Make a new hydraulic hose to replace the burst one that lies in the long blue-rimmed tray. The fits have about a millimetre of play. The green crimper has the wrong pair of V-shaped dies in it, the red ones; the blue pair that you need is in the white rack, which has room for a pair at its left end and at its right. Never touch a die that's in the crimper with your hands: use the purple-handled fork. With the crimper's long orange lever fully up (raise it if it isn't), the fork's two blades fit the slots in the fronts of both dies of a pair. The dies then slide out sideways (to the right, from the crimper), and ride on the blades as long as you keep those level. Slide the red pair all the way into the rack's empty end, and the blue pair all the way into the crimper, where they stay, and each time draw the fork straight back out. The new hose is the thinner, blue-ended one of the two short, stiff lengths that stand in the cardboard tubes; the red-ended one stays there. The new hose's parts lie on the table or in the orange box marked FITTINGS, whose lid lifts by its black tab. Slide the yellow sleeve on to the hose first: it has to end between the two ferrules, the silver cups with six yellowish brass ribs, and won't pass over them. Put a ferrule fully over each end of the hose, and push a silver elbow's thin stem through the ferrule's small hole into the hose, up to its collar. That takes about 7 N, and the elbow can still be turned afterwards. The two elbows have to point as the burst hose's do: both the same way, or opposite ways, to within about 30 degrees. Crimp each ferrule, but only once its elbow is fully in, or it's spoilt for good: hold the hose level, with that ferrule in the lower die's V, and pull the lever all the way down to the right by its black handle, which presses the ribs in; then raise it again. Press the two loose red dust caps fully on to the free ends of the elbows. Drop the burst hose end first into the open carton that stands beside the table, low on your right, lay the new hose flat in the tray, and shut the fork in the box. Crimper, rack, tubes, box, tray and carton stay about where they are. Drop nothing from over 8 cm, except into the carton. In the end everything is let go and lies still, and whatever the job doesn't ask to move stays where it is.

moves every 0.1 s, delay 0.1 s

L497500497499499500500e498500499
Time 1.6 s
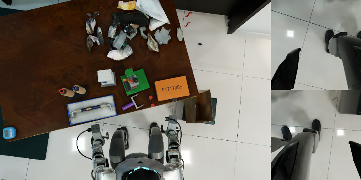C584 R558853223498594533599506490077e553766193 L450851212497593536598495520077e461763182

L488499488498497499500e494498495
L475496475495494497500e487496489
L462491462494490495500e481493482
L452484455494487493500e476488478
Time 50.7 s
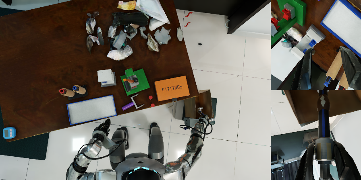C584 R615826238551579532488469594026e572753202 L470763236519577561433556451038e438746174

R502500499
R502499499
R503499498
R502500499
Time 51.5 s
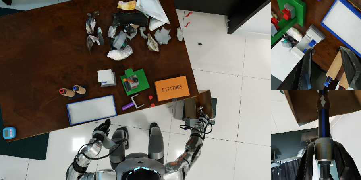C584 R615826239551579533487470594026e571753203 L470763236519577561433556451038e438746174

R503500497
R503500497
R502500498
R501500498
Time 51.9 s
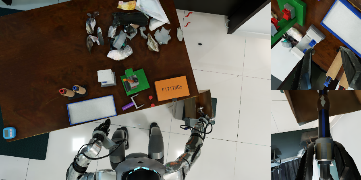C584 R615826238552579532487470594026e571753203 L470763236519577561433556451038e438746174

R501500498
hold
R502500498
R502500498
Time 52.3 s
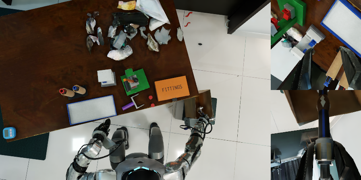C584 R615826238552579532487470594026e571753203 L470763236519577561433556451038e438746174

R502499499
hold
hold
hold
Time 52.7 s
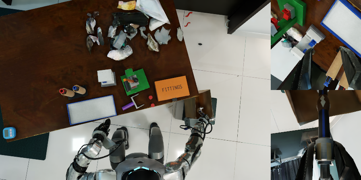C584 R615826238552579532487470595026e571753203 L470763236519577561433556451038e438746174

hold
hold
hold
hold
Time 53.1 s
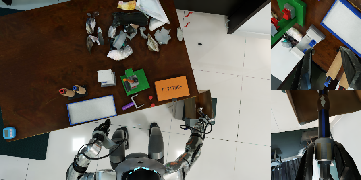C584 R615826238552579532487470595026e571753203 L470763236519577561433556451038e438746174

R501500500500500500526
R500500500500500500526
R501500499500500500520
R496503500
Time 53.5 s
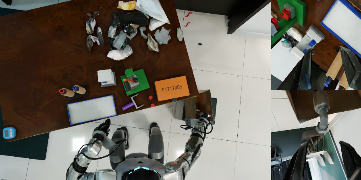C584 R617825238554578532488470595050e571753203 L470763236519577561433556451038e438746174

R496503499
R497503499
R496504499
R497503498
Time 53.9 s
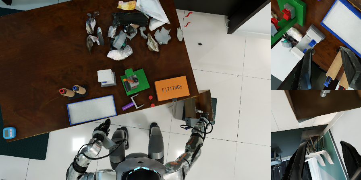C584 R616825238554578532488470595050e571753203 L470763236519577561433556451038e438746174

R497503498
R495504499
R496504497
R497504497
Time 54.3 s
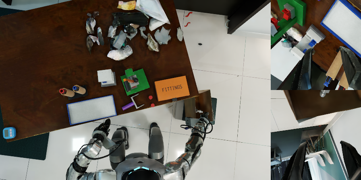C584 R617825239554578532487470594050e571753203 L470763236519577561433556451038e438746174

R496504498
R497504497
R496503498
R497503498
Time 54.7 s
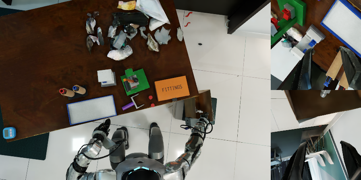C584 R617825238554578532487470594050e571753203 L470763236519577561433556451038e438746174

R496504498
R497504497
R497504498
R496504498
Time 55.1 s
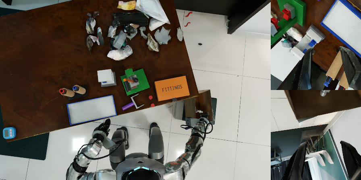C584 R617825238554578532487470595050e571753203 L470763236519577561433556451038e438746174

R497503498
R496503499
R496504498
R497503497
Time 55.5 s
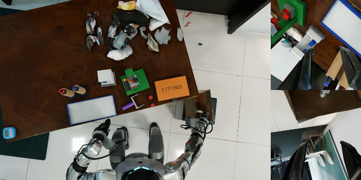C584 R616825239553578532487470594050e571753203 L470763236519577561433556451038e438746174

R497503498
R496504498
R496504497
R497504498
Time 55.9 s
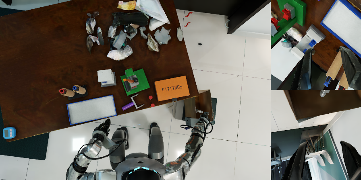C584 R617825239554578532487470594050e571753203 L470763236519577561433556451038e438746174

R495505498
R498503497
R497503498
R497503498
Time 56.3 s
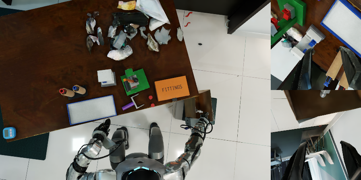C584 R616825239553578532487470594050e571753203 L470763236519577561433556451038e438746174

R497504497
R497504497
R497503497
R496504498
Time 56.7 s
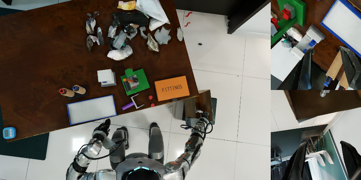C584 R617825239554578532488470594050e571753203 L470763236519577561433556451038e438746174

R495504498
R497504497
R497503498
R497504497
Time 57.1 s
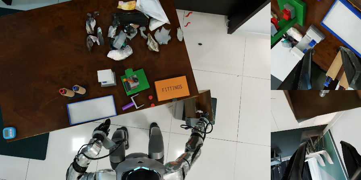C584 R616825239554578532487470594050e571753203 L470763236519577561433556451038e438746174

R497504497
R497503497
R496504498
R495504498
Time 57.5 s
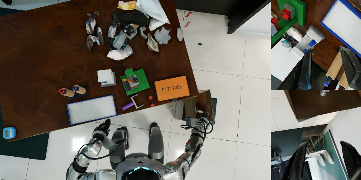C584 R617825239554578532487470594050e571753203 L470763236519577561433556451038e438746174

R497504497
R497503498
R497504497
R497504498
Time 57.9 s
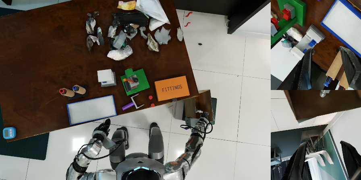C584 R616825239553578532487470594050e571753203 L470763236519577561433556451038e438746174

R497503498
R497503498
R495504499
R496504497
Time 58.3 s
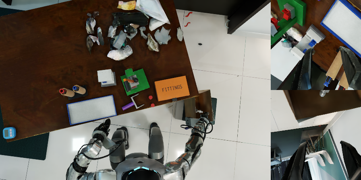C584 R616825239553578532487470594050e571753203 L470763236519577561433556451038e438746174

R497504497
R496504498
R497504497
R497503498
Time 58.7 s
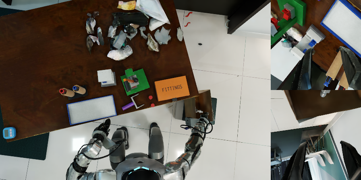C584 R616825238554578532488470595050e571753203 L470763236519577561433556451038e438746174

R496503498
R494505497500500503500e500501498
R489510493501503507500e501502495
R482516488504508513500e503502491
